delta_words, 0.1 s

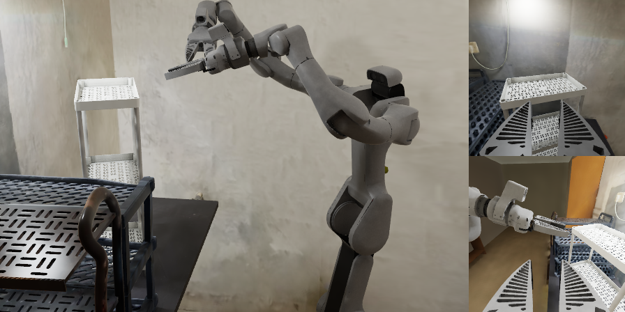R -120 337 1827, -6 38 -92, -100 0 6, 54. L -188 340 1657, -95 31 6, 6 0 100, 54. Base. Camera 969, 0 34 94, 100 0 0

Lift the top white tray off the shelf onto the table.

R right 0 tipaway 0 close 1 L right 0 tipaway 0 close 1 B509496508
